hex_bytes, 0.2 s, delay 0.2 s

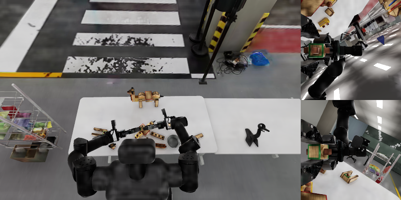R -27 1243 506, -98 10 -19, -1 86 50, 31. L -78 1249 499, 96 -12 24, 1 -86 -50, 46. Camera 1429, 1 85 53, 100 -2 0

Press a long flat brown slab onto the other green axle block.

800800800800800800D3C7F580084880080080085D
